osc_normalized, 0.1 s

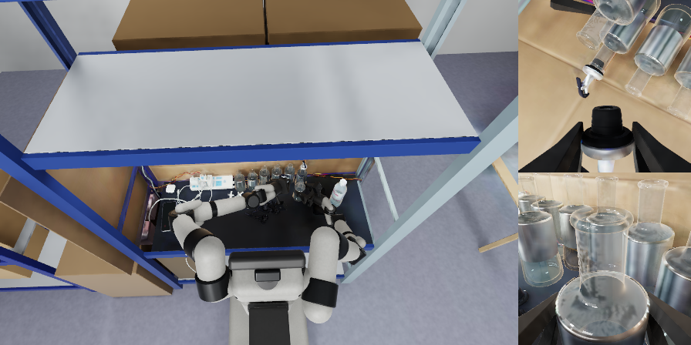R 524 -186 93, 63 78 -8, 78 -63 0, 56. L 489 -103 221, 66 -54 -53, 24 81 -54, 33. Camera -182 6 1332, 55 1 -84, -2 -100 -3

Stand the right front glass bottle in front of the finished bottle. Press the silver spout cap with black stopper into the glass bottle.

[0.000, 0.000, 0.000, 0.000, 0.000, 0.000, 0.67, 0.017, -0.028, -0.010, 0.064, -0.075, -0.064, 1.00]
